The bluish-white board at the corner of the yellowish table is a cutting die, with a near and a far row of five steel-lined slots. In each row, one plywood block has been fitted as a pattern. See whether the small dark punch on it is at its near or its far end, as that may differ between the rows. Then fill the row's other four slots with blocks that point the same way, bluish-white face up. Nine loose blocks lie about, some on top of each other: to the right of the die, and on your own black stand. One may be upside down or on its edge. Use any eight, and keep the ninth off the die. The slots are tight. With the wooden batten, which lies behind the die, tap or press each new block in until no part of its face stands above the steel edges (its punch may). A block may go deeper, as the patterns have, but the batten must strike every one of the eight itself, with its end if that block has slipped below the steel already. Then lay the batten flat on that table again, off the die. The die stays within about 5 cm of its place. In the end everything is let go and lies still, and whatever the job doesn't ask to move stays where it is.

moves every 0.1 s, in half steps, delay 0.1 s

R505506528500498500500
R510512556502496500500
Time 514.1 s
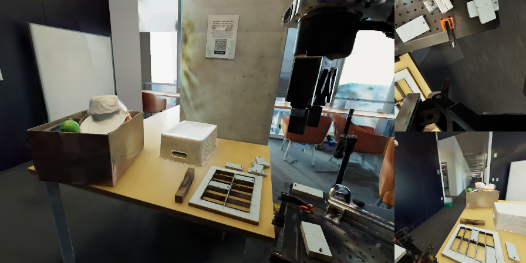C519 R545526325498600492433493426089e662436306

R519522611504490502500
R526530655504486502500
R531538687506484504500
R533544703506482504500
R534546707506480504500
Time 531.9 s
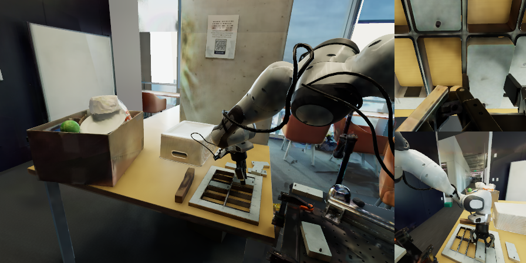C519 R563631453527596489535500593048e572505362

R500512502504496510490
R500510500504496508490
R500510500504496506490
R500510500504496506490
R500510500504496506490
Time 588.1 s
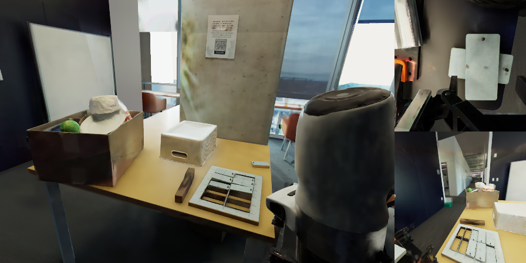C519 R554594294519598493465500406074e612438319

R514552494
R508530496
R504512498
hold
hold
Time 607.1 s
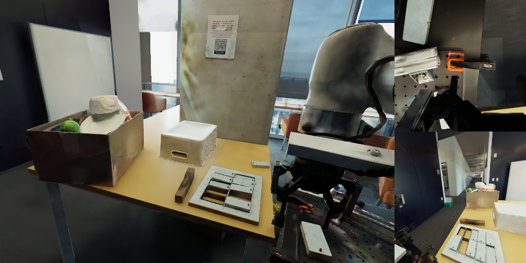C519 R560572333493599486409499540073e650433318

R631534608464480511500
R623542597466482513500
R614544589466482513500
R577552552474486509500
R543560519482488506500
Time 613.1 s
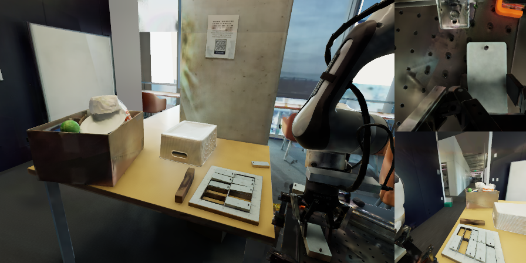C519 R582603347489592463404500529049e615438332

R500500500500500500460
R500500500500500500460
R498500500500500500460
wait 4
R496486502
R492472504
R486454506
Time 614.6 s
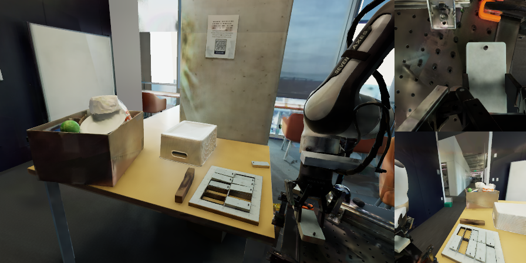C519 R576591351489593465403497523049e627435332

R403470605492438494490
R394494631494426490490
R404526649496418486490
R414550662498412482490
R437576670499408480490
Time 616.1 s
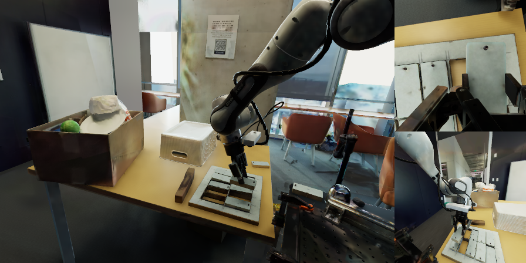C519 R553611422535592482457498410049e582473357

R507588530500484490490
R507584520500488490490
R510584514500492490490
R510566510500494492490
R510548510500494492490
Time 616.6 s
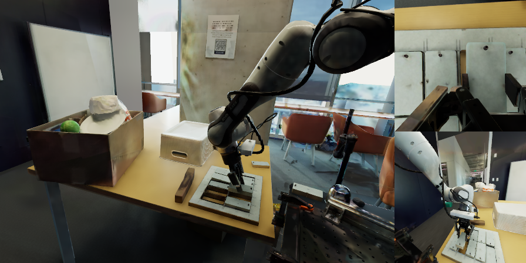C519 R553622426537591484463499407049e579482361

R510534508500496492490
R510524506500496492490
R512522504500496492490
R514524502500496492490
R514522502500496492490
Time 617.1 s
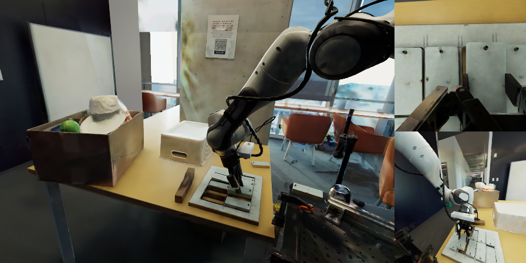C519 R553625427538591485465499406049e578486362

R510518502500498494490
R506508502
hold
R500494500
R500492498
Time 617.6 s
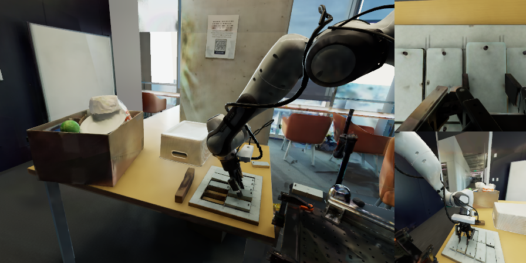C519 R554628428541590486466500406049e577488362

R500492496
R502494494
R502494494
R502496496
R500496496
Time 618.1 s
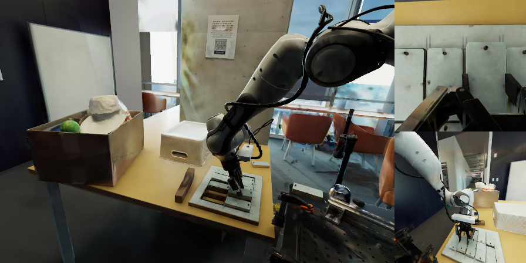C519 R554628428541590485466500406049e577488363

R500496496
R500496496
R500500496
R500508498
R500510498
R502512498
R502510500
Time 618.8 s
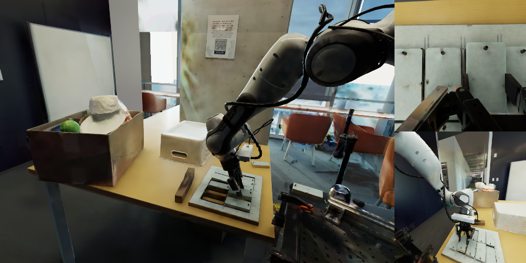C519 R554628427541590485465500406049e577488363

R504510500
R504510502
R504510502
R504510502
R502508502
R500508502
R498506502
R496504504
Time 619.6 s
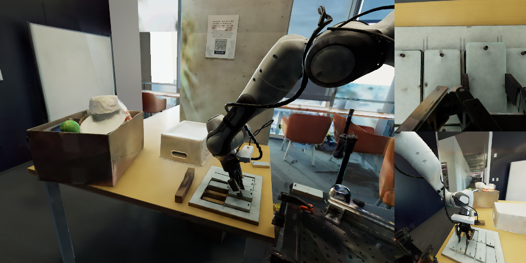C519 R555629427541590485465500406049e577489363

R496502504
R496500504
R496500504
R496500504
R498500504
hold
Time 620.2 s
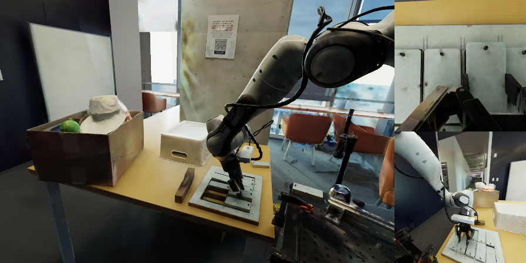C519 R554629427541590485465500406049e577489363

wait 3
R500502500
R500504500
R498506502
R496508502
R494508502
R494510502
R496510502
R496510500
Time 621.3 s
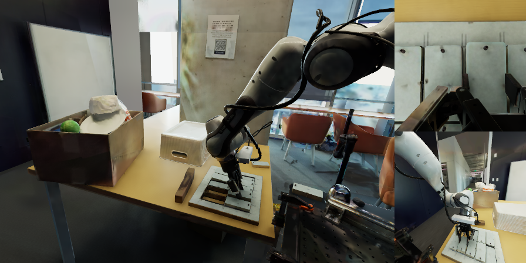C519 R554630428541590486466501406049e577490363

R498510498500500504490
R500510498500502506490
R500512498502502510490
R502516498502502512490
R502514498502502512490
R500514498502502510490
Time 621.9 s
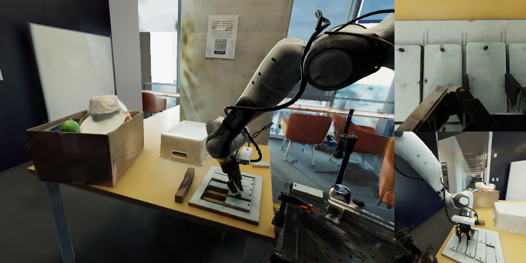C519 R554631428540591487466501406049e576490363

R500512498500502510490
R500510498500502508490
R500510498500502508490
R500510498500502508490
R500510498500502508490
R500510498500502508490
R500510498500502508490
R500510498500502508490
R500510498500502508490
R500510498500502508490
R500510498500502508490
R500514498500502508490
R500516498500502508490
R500516498500502508490
R500516498500502508490
R500516498500502508490
R500516498500502508490
R500516498500502508490
R500516498500502508490
R500516498500502508490
R500516498500502508490
R500516498500502508490
R500516498500502508490
R500516498500502508490
R500516498500502508490
R500516498500502508490
R500516498500502508490
R500516498500502508490
R500516498500502508514
R500516498500502508513
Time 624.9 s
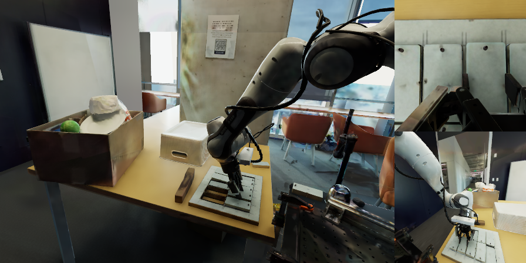C519 R554631428539591487466501406049e577490363

R500516498500502508513
R502516496498502508508
R498512488496500506500
R496508486
R496508486
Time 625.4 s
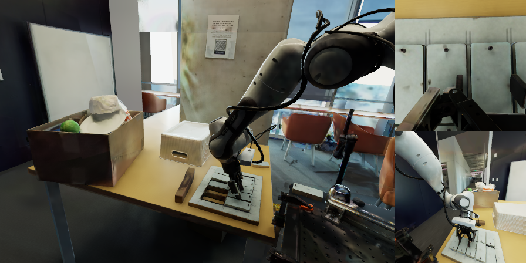C519 R554633429537592487465501406061e577489364

R496508486
R496508486
R496508486
R496508486
R496474486
R496442486
R496414486
R498390486
R504406482
R515428478494498496500
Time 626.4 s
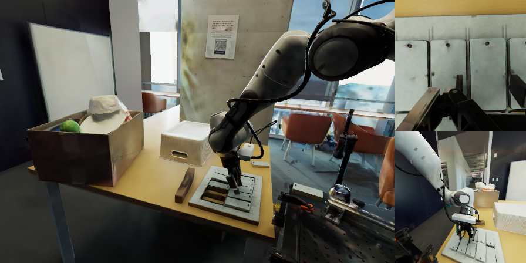C519 R551624430533593488464501407061e579485363

R521454479494496494500
R525472481496496492500
R522478483496496492500
R520478485496496492500
R516476488496496494500
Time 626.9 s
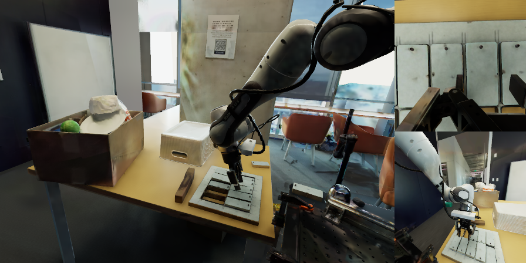C519 R553621428535593487464500407061e580480362

R510478492
R506486498
R502494500
hold
R500504502
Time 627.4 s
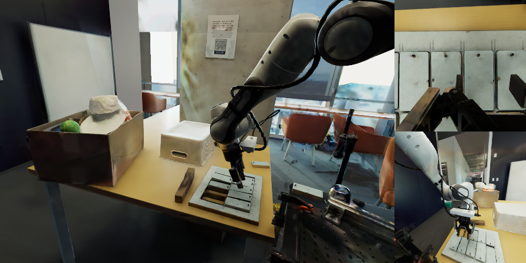C519 R554618427536592486465499406061e580478361

R498506502
R498504502
R498504502
R498504502
R498504502
R498504502
R498504502
R513500526504496506500
R529496551506494510500
R557488594510488518506
R581478622511486524506
R596470641513484528508
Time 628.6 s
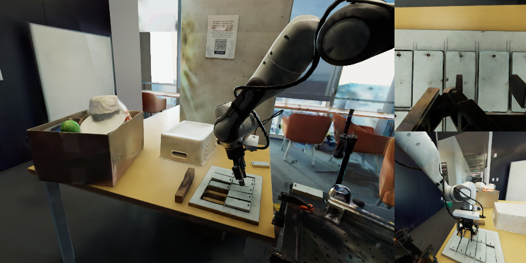C519 R560618438532594491470501405067e584478365

R602462645513482532500
R598462643513482532507
R590464638513482534500
R582470636511482536500
R578476638511482538500
